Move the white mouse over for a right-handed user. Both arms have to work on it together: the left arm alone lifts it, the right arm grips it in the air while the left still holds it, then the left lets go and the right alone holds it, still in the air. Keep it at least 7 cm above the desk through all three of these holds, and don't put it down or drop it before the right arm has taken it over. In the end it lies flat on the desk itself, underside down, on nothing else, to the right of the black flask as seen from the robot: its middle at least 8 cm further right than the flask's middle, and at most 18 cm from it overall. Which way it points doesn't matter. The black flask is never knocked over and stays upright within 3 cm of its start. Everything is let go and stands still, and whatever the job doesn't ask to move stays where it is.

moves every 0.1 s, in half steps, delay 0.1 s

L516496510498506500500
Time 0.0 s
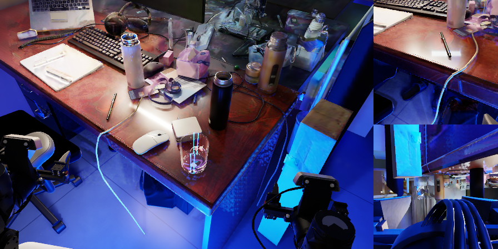C545 R564637337513526596401497515088 L417634360513521597599501486087

L532494521496514503500
L557464541495528505500
L576436557495540505500
L595448564495554507500
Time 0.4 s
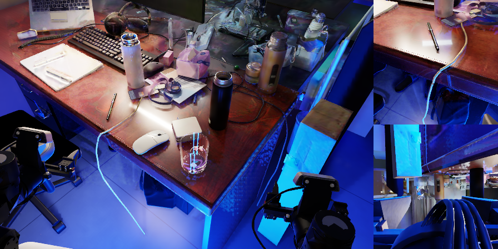C545 R564637337513526596401497515088 L423634365523530593597501476087

L605478562491562509500
L605532548485566510500
L601562538487566510500
L587574525489558510500
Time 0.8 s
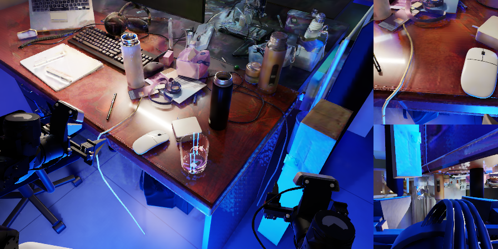C545 R564637337513526596401497515088 L441636376553543573581500442087

L574566520495550507500
L555540517499538504500
L543524515500528502500
L526502510502516500500
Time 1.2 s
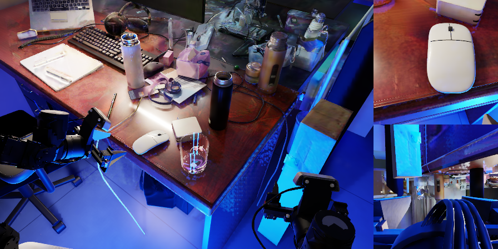C545 R564637337513526596401497515088 L453649379568551553563498422087

L512498500502508500500
L506494497
L506498497
L506498497
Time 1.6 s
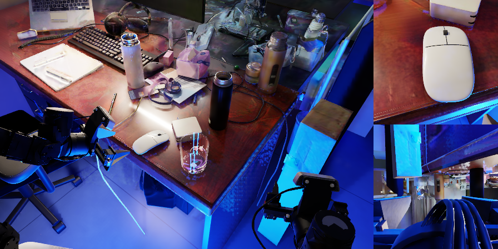C545 R564637337513526596401497515088 L455650380570551551559498420087

L504496497
L504496499
L502498500
hold
